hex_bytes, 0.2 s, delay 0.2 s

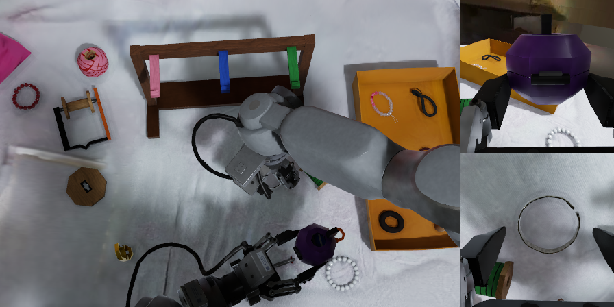R 80 1207 363, 7 100 4, -76 3 65, 83. L 142 1063 186, 89 8 45, 46 -9 -89, 64. Camera 1229, 0 95 32, 100 0 0

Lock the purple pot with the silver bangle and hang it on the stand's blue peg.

8017FE849800800800277800800800800800800C38
